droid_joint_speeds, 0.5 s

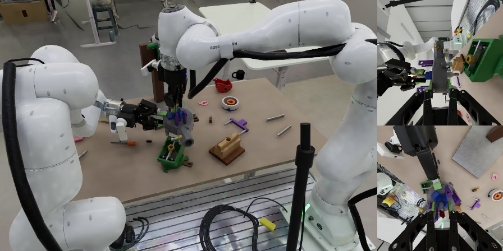R joints 8 9 45 -100 -7 105 9, 365 55 232, 0 0 -100, 74 -67 0, 36. L joints -4 17 -3 -124 -72 77 -126, 388 97 169, -48 -88 -1, 0 1 -100, 41. Camera -397 231 834, 72 -21 -66, -28 -96 0

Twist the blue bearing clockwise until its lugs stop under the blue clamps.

[0.00, 0.01, 0.00, -0.04, -0.01, 0.05, 0.01, 0.58, 0.00, 0.00, 0.00, 0.00, 0.00, 0.00, 0.00, 0.99]
